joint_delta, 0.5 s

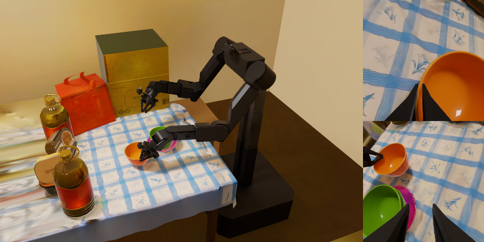R joints -30 11 9 -85 -37 8 70, 564 -135 196, 57 49 -66, 41 -87 -28, 33. L joints 43 -6 -28 50 39 27 -40, 665 168 84, 68 -4 -73, 19 -95 24, 6. Camera 908 1487 1243, -28 -78 -56, -94 34 0

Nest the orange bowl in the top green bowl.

R487515495511488502501501 L486471484644479539396494
